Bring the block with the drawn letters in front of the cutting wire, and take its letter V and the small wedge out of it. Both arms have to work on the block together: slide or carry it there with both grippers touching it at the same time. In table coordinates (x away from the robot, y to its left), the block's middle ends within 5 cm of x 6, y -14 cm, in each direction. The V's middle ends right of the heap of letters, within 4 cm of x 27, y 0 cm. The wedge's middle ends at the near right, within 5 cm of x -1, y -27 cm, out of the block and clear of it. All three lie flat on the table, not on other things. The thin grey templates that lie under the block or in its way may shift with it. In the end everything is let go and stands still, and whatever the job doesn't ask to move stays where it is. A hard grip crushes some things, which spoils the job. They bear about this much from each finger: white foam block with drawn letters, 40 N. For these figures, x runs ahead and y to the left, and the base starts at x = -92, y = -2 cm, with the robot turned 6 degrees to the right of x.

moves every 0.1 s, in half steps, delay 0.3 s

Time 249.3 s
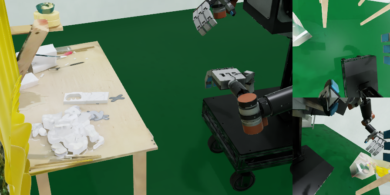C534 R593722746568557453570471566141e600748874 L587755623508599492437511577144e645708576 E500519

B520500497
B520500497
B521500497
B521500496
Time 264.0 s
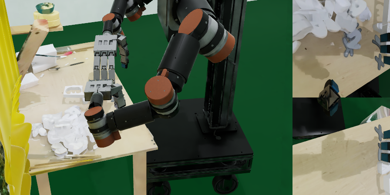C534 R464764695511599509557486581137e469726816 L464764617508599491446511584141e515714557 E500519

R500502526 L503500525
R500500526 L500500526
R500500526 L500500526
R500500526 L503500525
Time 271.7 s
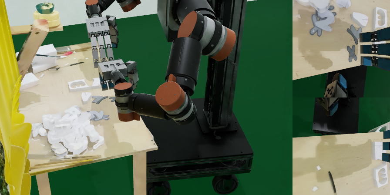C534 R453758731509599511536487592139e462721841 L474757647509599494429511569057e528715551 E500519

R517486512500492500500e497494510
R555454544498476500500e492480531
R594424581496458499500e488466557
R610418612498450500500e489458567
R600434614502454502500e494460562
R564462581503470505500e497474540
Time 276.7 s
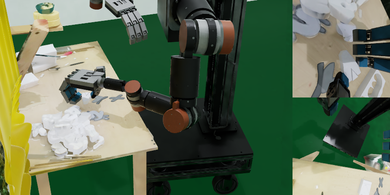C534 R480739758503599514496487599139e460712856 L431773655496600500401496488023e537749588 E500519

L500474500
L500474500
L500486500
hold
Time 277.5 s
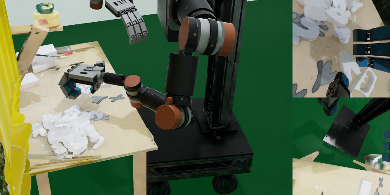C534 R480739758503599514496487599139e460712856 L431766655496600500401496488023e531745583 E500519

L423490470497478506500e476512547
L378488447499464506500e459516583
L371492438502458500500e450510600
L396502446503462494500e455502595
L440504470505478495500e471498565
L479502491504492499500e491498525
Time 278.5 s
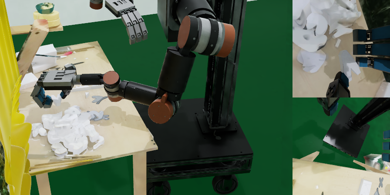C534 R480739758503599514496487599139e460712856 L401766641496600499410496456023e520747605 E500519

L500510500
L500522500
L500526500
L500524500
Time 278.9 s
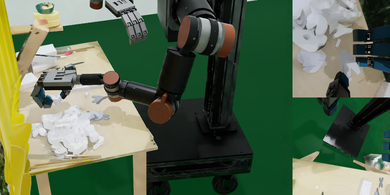C534 R480739758503599514496487599139e460712856 L401766641496600499410496456024e520747606 E500519

L500514500
L502510498
L500512500
L502508500500500500523
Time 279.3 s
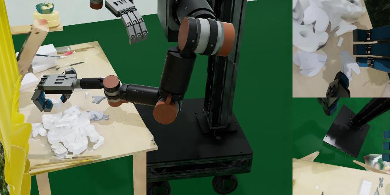C534 R480739758503599514496487599139e460712856 L401771641496600499410496456024e523749611 E500519

L502502500500500500523
L504494503500500500518
L506490503500500500510
L504484503500500500505
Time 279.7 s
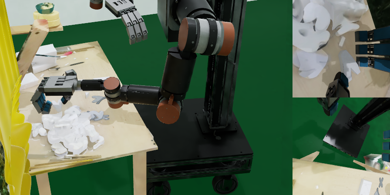C534 R480739758503599514496487599139e460712856 L402772641496600499410496456037e524749614 E500519

L500478502
L500474502
L500474500
L500478500498500500479
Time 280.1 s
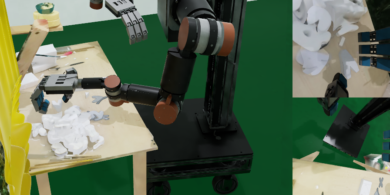C534 R480739758503599514496487599139e460712856 L402770641497600499410497456049e523748610 E500519

L500478502498500500479
L500486502500502500508
L500496500
hold
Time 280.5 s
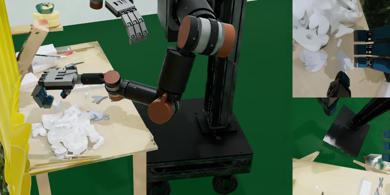C534 R480739758503599514496487599139e460712856 L402765641497600498410496456024e520747604 E500519

hold
hold
L531508528e521510511
L604516582497504496500e561528526
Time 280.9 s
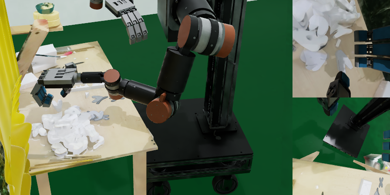C534 R480739758503599514496487599139e460712856 L402764642497600498410496456026e520746603 E500519

L661514612497504490500e588534534
L636502588505502491500e573524528
L560498538e533508510
L511500508
hold
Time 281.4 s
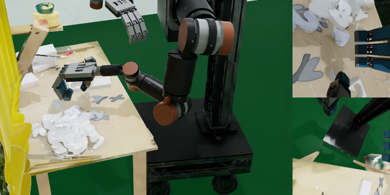C534 R480739758503599513497487599139e460712856 L425766658501600497409500457028e530751607 E500519

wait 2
L502512500500504500500
L504522499500508500500
L504524497498506500500
L503524496498504500500
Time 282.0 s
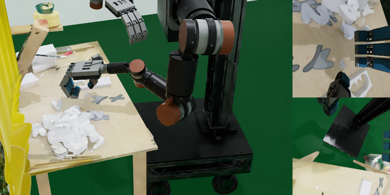C534 R480739758503599514496487599139e460712856 L429766661502600499409501458028e534752608 E500519

L500514498
L500510498
L500514500e501500490
L500516500500500500490e499498490
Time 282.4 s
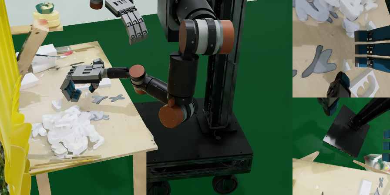C534 R480739758503599514496487599139e460712856 L430771660502600498407501462028e536752605 E500519

L498512498500502502490
L498508498500500500505
L499506496
L498502500500500500490
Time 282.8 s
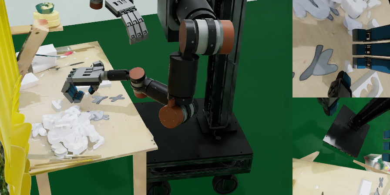C534 R480739758503599514496487599139e460712856 L430773660501600498407501463016e536752604 E500519

L500502500500500500490
hold
L500500500500500500505
hold
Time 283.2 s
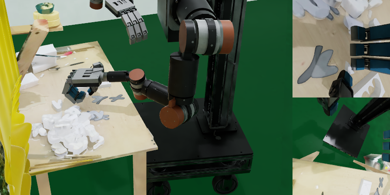C534 R480739758503599514496487599139e460712856 L430774660502600498407501463005e537752604 E500519

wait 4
L500494500
L500488500
L500480500
L500476500
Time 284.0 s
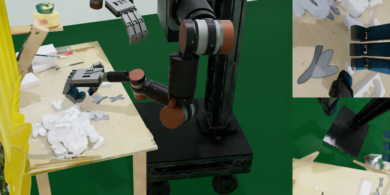C534 R480739758503599514496487599139e460712856 L430774660502600498407501462005e536752604 E500519

L500474502
L500472502
L500484500e485494488
L500496500e491496489
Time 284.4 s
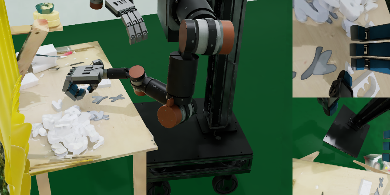C534 R480739758503599514496487599139e460712856 L430770660502600498407501462005e534751603 E500519

hold
hold
hold
L500502518502502500500e493498505
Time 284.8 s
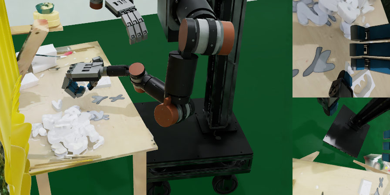C534 R480739758503599514496487599139e460712856 L430767660502600498407501462005e532750602 E500519

L500504563504510497500e474492517
L505504616507518495500e451484534
L511500657509524495500e435476546
L519496672506530497500e426466553
L524492667500530502500e424458554
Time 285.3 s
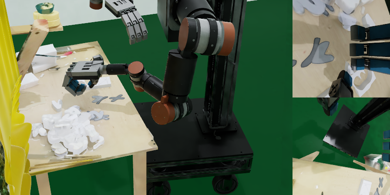C534 R480739758503599514496487599139e460712856 L430769669504600501406504467005e528749604 E500519

L523492642493526505500e428452553
L519492614493524509500e437452548
L511492580493518509500e455460534
L504496543493510507500e473474523
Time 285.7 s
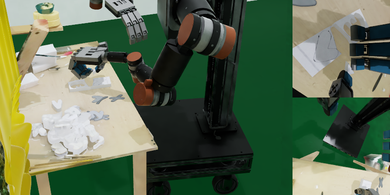C534 R480739758503599514496487599139e460712856 L435769704506600503401506487005e514742615 E500519

L502496514e491490509
hold
hold
hold
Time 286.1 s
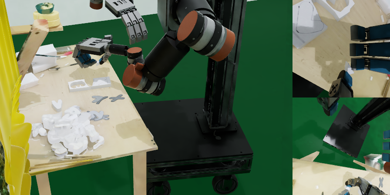C534 R480739758503599514497487599139e460712856 L437768719501600498400501498005e505735622 E500519

hold
L500512500
L500522500
L500524500
L500524500
L500518500
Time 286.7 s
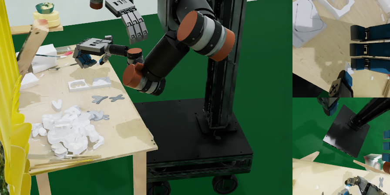C534 R480739758503599514497487599139e460712856 L437769720500600498400500498005e505735622 E500519

L500512498
L500506500500500500517
L500502500500500500517
L500500500500500500507
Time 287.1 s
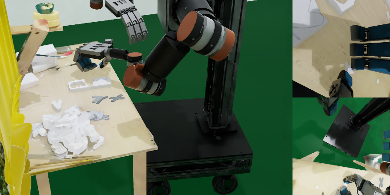C534 R480739758503599514497487599140e460712856 L437773720500600498400500498005e506735622 E500519

hold
hold
hold
L502496500
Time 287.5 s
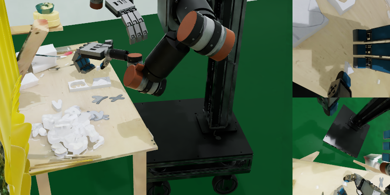C534 R480739758503599514497487599140e460712856 L437774719500600498400500498018e506736622 E500519

L504492501
L504486501500500500510
L502480500500500500510
L500474500500500500505
L500472500
L500484502
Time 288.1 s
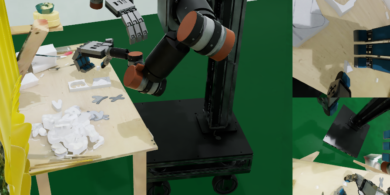C534 R480739758503599514497487599140e460712856 L438772720500600497400500498024e506736622 E500519

L500484502500500498516
L500474500500500500516
L500482502502500500508
L500484500500500500519
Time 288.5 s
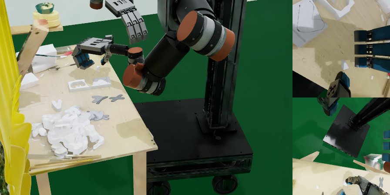C534 R480739758503599514497487599140e460712856 L438767719501600497400501498030e505735622 E500519

L498476500500500500519
L500484502500500500509
L500496500
hold
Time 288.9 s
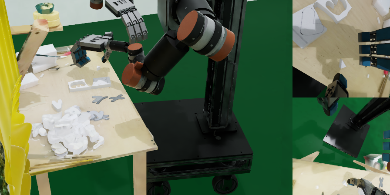C534 R480739758503599514497487599140e460712856 L437763719501600497400501498054e504734622 E500519

hold
hold
hold
hold
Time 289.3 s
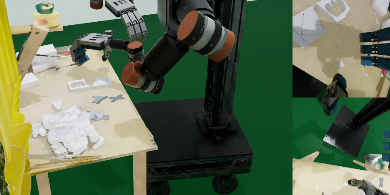C534 R480739758503599514497487599140e460712856 L437762720501600497400501498058e503733623 E500519

hold
hold
hold
hold
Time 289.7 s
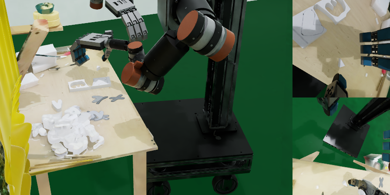C534 R480739758503599514497487599140e460712856 L437762720501600497400501498058e503733623 E500519

hold
hold
hold
hold
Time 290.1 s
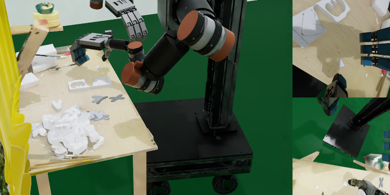C534 R480739758503599514497487599140e460712856 L437762720501600497400501498058e503733623 E500519

done
